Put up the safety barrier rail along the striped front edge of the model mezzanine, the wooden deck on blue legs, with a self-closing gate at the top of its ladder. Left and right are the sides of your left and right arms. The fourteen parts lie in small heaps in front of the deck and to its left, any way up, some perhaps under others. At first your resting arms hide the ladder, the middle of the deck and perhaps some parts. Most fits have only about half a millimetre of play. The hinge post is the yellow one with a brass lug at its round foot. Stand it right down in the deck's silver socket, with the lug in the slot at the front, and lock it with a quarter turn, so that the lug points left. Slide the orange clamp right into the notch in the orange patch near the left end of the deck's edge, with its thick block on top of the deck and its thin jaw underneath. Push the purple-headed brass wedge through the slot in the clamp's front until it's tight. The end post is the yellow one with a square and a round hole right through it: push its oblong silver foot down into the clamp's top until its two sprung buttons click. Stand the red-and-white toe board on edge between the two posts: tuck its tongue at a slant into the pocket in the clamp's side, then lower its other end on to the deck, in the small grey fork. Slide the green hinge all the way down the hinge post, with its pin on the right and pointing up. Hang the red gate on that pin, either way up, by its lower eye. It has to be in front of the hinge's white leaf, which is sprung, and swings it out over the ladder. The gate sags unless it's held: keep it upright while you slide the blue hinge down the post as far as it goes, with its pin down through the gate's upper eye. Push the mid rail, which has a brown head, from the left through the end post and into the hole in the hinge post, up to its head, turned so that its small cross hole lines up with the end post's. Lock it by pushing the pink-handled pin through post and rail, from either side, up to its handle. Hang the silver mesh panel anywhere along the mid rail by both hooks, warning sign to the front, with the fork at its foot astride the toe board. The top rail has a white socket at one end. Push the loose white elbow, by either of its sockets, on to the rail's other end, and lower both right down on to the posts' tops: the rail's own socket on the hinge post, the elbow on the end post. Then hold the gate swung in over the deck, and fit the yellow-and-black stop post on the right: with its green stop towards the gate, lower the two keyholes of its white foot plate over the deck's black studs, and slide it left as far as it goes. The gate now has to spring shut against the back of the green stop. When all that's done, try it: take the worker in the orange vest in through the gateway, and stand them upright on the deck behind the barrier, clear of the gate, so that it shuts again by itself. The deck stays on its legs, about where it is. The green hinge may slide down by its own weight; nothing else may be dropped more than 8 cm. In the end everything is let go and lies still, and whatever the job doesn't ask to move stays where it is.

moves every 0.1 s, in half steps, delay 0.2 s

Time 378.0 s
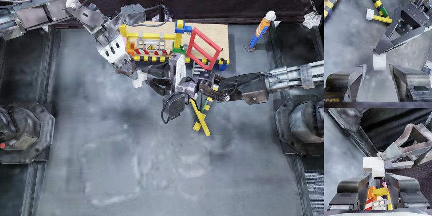C572 R487646322407523530505586450021 L483644320550583476461546580036

R500514500 L499494498
R497516499 L499494498
R497516499 L498496501
R497514499
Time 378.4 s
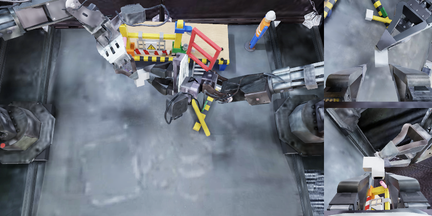C572 R489645322407520531503587451021 L483643320550583476461546580036

R497516499
R497516499
R497514499
R497510499
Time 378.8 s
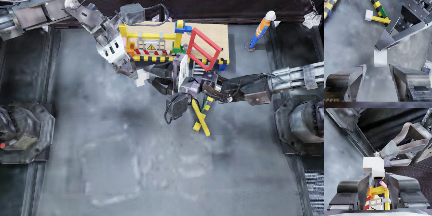C572 R489645322407520532503588452021 L483643320551583476462546580036

R500506500
hold
hold
hold
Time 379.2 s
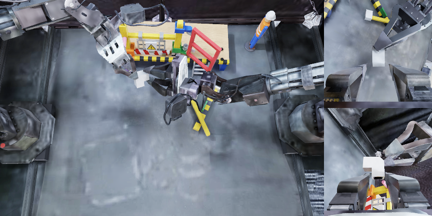C572 R488646322407521531504587452021 L483643319550583476462546580036

L504504500499498503500
L509508501
L513512499497498503500
L514516498
L518516497
L518518497
L518518497
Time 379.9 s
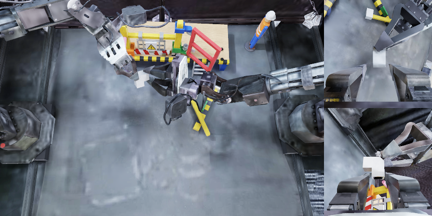C572 R488647322407521531504587452021 L483644319549583476461546579036

L516518496
L511516495
L507512497
L504512498
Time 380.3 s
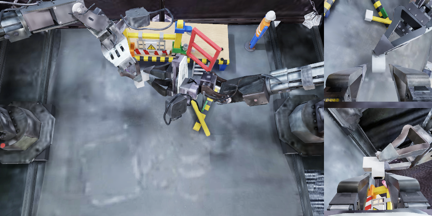C572 R488647322407521531504587452021 L485646319550583476461546580036

L504512498
L504512498
L504512498
L503508497
L501504497
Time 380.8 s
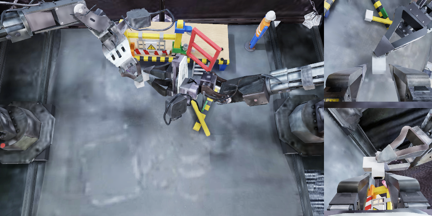C572 R488647322407521531504587452021 L486647319550583476461546579036

hold
hold
hold
L500500500500498500463
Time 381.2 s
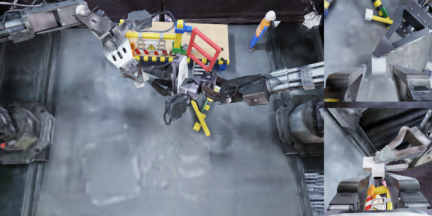C572 R488647322407521531504587452021 L486647319549583475460547579036

L500502500500500500463
L500500500500500500477
L498500501501500502479
L499500503500500500480
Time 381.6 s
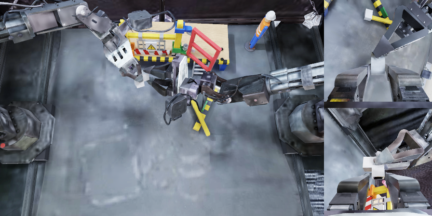C572 R489647322408521532504587451021 L486647318550583475460547579021

L499500503500500500480
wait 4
R498500501500500500524
R500500500500500500524
R500498500500498500520
hold
hold
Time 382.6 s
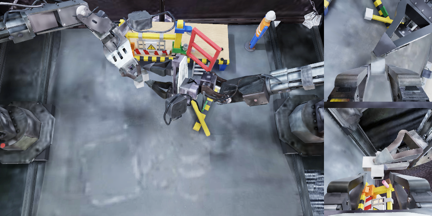C572 R488647322407521531504587452041 L486647318549584475460547579021

R500500504
hold
R501498502
R499498503
R499498503
R500498504
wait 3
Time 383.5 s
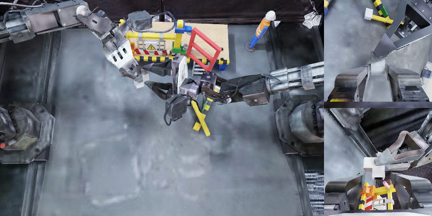C572 R488647321407522530505587452043 L486647318549584475460547579021

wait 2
R517494493 L474498496
R536490487 L448492494504502498490
R536500478503496492500 L433478511511510495490
R526514474506490482500 L434468529518518492490
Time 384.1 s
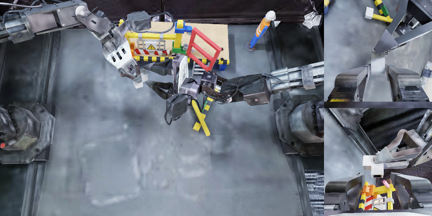C572 R490647322407522531504587451043 L484648318549584475460547579021

R513532473507484475500 L458466554523520493490
R507540475507482471500 L480466567526522494490
R503536481507484475500 L499466561521518493490
R501530487507484475500 L505468563522518495490
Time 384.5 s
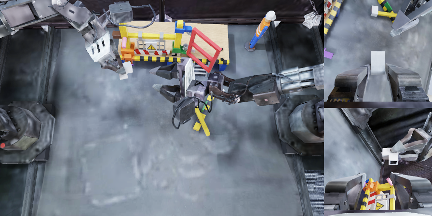C572 R493650318408530526516587454043 L475643325550584480471539588021

R498526490507484475500 L508468570523520497490
R499526492508484477500 L508468570523518497490
R499530492507484475500 L504470572523518497490
R499536492509482475500 L502468577523520497490
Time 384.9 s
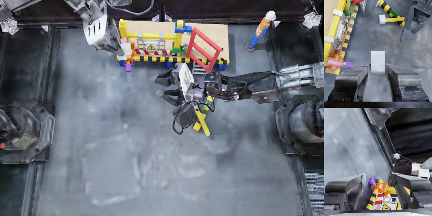C572 R494655316412543519533585459043 L475638336550585485483526595021

R501536493507484475500 L499472572521518498490
R506540493507482471489 L497470571521516498490
R508544494508478466489 L494472570522516500490
R512546493509474464492 L494476563520514500490
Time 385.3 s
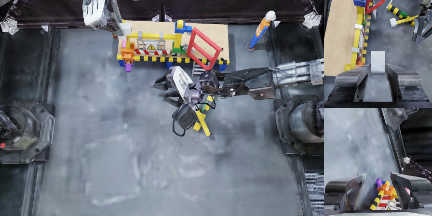C572 R495661314418555513549581467042 L475634349550586491495513599021

R517546495507474465500 L493480555517512499490
R523542497505474465500 L497498534511508500490
R527540497504474464500 L498514520506504500490
R530538500504474464500 L503514507
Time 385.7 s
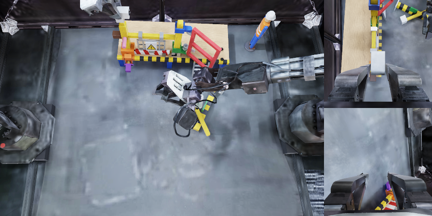C572 R498668313429571505569570480033 L473631359549587496504502600021

R534536499504474464500 L502510504
R538534502504472464500 L499508498
R540530503504472464500 L499506498
R544524506502472462500 L499506498
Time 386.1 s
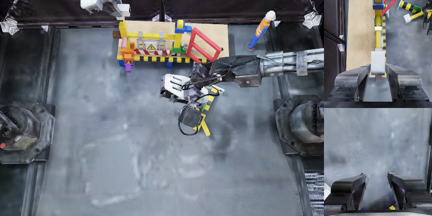C572 R503674313446584498584554493033 L474632361550587498505499600021

R549522508502472462500 L499506498
R553516508500472463500 L499504498
R556514509500470463500
R557510511497472462500
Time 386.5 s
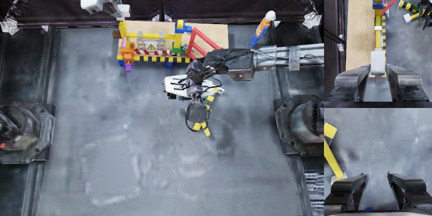C572 R511678314466594492594534508033 L473632361550587498505499600021

R558506510497472462500
R557506511496474465500
R550504510494478470500
R542504508494482474500
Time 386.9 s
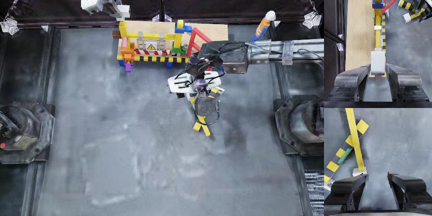C572 R521680317489599488596514523033 L473632361550587498505500600021

R528502506497486482500
R517510499498490490500
R509516496498494494500
R507520495498494496500
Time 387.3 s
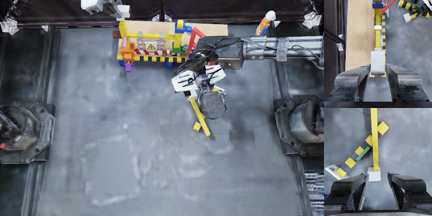C572 R527680318503599486595502530033 L473633361550587498505500600021

R508524492498494496500
R510524492498494496500
R513526490498494494500
R511522491496494495500
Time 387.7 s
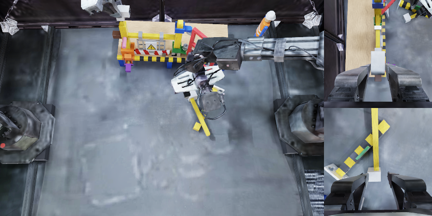C572 R527682319503599486595502531033 L473633361550587498505500600021

R511516491496494495500
R511512491498496494500
R510508492
R510508492498496496500
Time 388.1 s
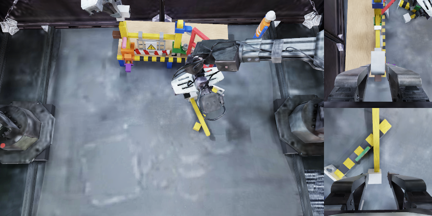C572 R527684319503599486595501531033 L473633361550587498505500600021

R510508492498496496500
R510506492
R504504494
R502502495
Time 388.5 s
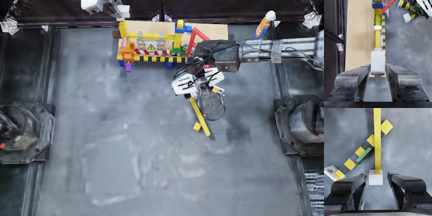C572 R528685318504599486595500532033 L473633361550587498505500600021

hold
hold
hold
hold
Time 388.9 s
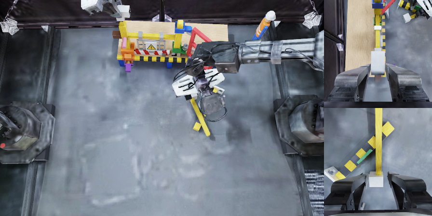C572 R528685318505599486594500533033 L473633361550587498505500600021

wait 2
R500506500
R497510499
R498516496
R498518496
R500516496
R500516496
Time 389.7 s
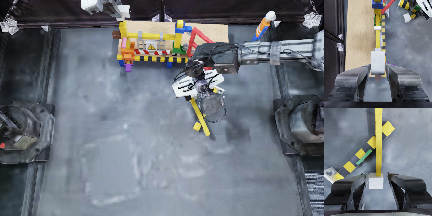C572 R528687317505599486594500533033 L473633361550587498505500600021

R498516496
R498518496
R500518496
R500518496
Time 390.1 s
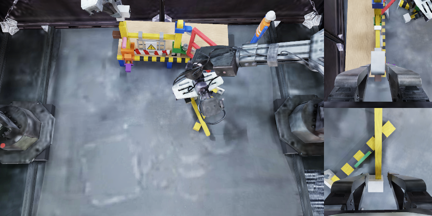C572 R528689317505599486594500533033 L473633361550587498505500600021

R500518496
R501520497
R501516497
R499510498
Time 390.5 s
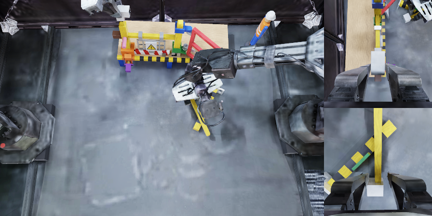C572 R528692316505599486594500533033 L473633361550587498505500600021

R499506498
hold
hold
hold
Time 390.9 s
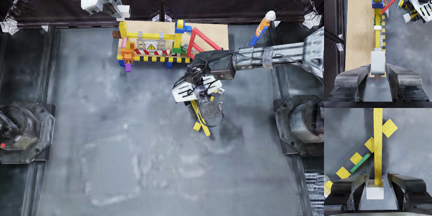C572 R529694316505599486594500533033 L473633361550587498505500600021

R499502498499500498468
R502500499499500498468
R499498498500500500481
R498498501500500500490
R498498501500500500490
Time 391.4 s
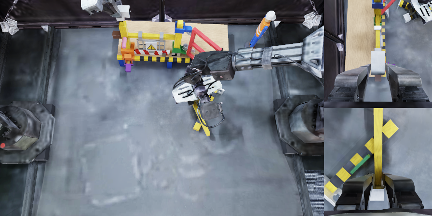C572 R529694316506599485594499533011 L473633361550587498505500600021

R498498501500500500490
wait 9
R494474502502500504490
R489450505500500506490
R491434504502500506490
R494426502
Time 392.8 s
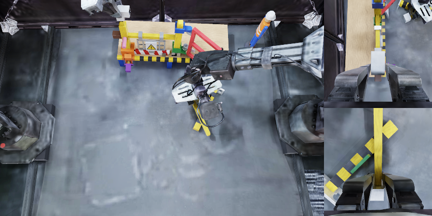C572 R529693316506599485594499533011 L473633361550587498505500600021

R507428497509512496490
R516430491517520489490
R521438489522526486490
R526444489527528487490
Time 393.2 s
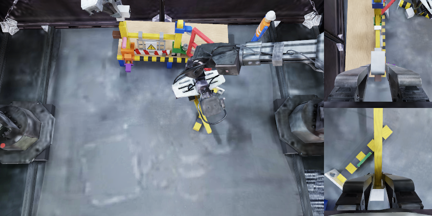C572 R529683316507599488596496529011 L473633361550587498505500600021

R524446494530530490490
R521444498532530493490
R515442500533530497490
R515440500534530499490
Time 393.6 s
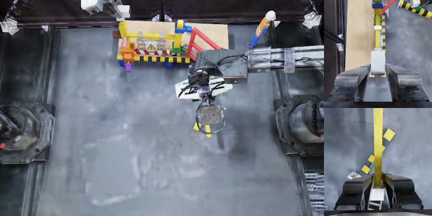C572 R533674314516599501598484509011 L473633361550587498505500600021

R513440501534530503490
R512438502533528506490
R512438504534530508490
R512438504534530510490
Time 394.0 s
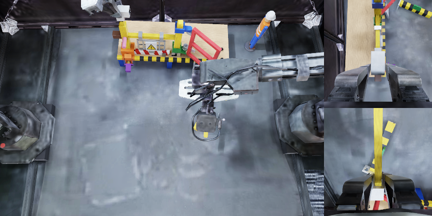C572 R536666313520597517597483486011 L473633361550587498505500600021

R511438506533530512490
R510438504532528515490
R510438504532528519490
R510438502532528519490
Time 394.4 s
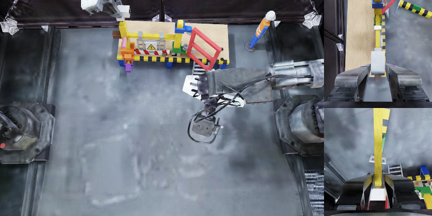C572 R539657313521593532593492464011 L473633361550587498505500600021

R510438502531528522490
R510438504531528522490
R510438504530528524490
R510440502530528524490
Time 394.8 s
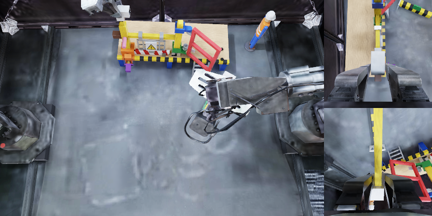C572 R541648313518587545585509448011 L473633361550587498505500600021

R510440502529528527490
R510440502528526530490
R509440505528526532490
R509440507528526532490
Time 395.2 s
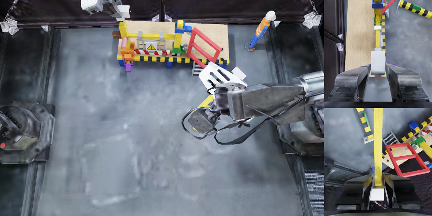C572 R543639313516581556572530437011 L473633361550587498505500600021

R505446511528526530490
R501450517528526532490
R493458529530524531490
R487464536532522530490
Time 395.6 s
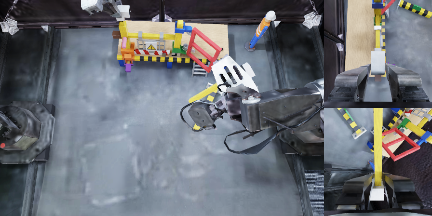C572 R545630314513574566554550433011 L473633361550587498505500600021

R477472549536520528490
R467482557537520526490
R459490569540518522490
R456494581542518522490
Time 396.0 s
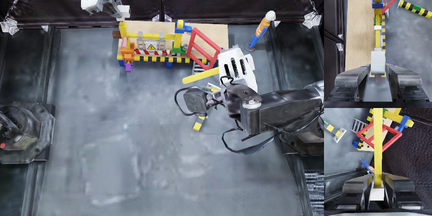C572 R543625319511563577535570438011 L473633361550587498505500600021

R453496585543514521490
R453496585543512521490
R466496560532506515490
R467496561531504513490
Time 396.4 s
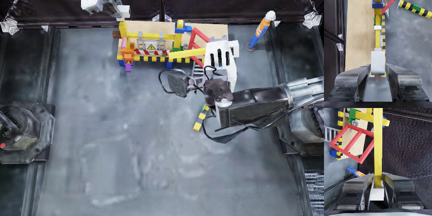C572 R535625331513546588520586453011 L473633361550587498505500600021

R463498567537502515490
R468498559531502511490
R468502563531500511490
R463502567534498514490
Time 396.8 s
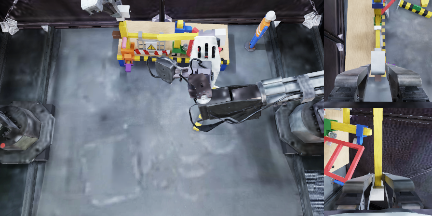C572 R529625341512530595511594468011 L473633361550587498505500600021

R465504562531496511490
R468504559529494507490
R470504554527494508490
R472504548525494507490
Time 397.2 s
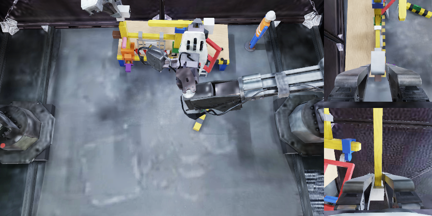C572 R523627351510515598505599484011 L473633361550587498505500600021

R478504542519494505490
R479504533515494505490
R483502527513494505490
R487498521510496504490
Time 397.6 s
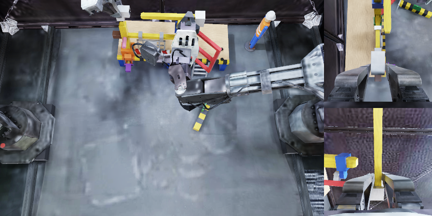C572 R518629358507504600502600496011 L473633361550587498505500600021

R487496516508496503490
R485496511506498504490
R484496509504498505490
R482494510504498505490
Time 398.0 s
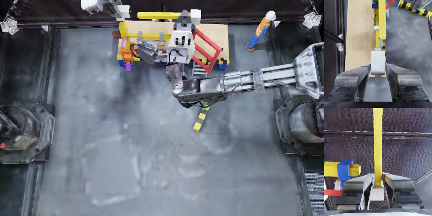C572 R516631360505501600503600499011 L473633361550587498505500600021

R486492508504498505490
R490490508504500505490
R497490508504500505490
R499488507
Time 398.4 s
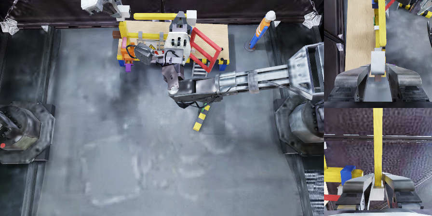C572 R514632360504500600502600500011 L473633361550587498505500600021

R501488508
R501488508
R500490506
R500492504
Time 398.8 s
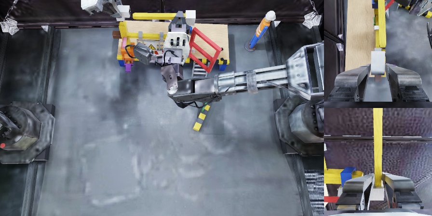C572 R513632360504500600502600500011 L473633361550587498505500600021

R501494502
R500496500
hold
hold
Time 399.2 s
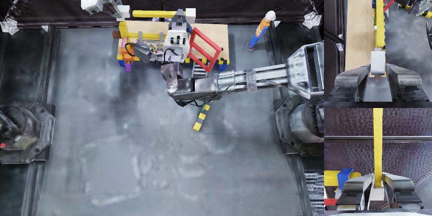C572 R513631361504499600501600501011 L473633361550587498505500600021

R496498502498502501490
R492500506496504502490
R492502506
R495508504
R498508501
R497508499
